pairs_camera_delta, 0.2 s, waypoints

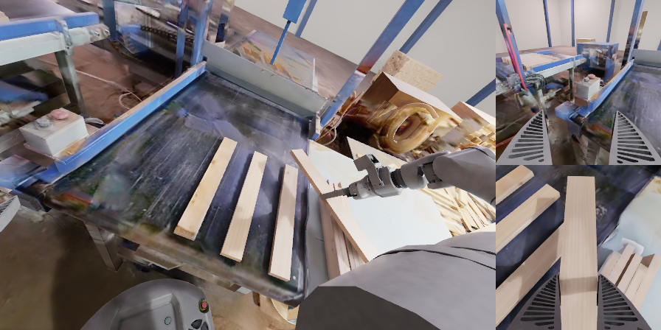R 317 115 773, -46 31 83, 85 -11 51, 67. L -464 70 317, -44 -47 77, 88 -5 47, 119. Base. Head -29 51. Camera 613, 33 -64 -69

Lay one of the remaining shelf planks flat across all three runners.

R: position x=-22 y=-19 z=+7 rotation rx=+1.5 ry=-2.8 rz=-3.0 grip=-41 | L: position x=+0 y=+0 z=+0 | base forward=+0 left=+0 turn_left=+0.0
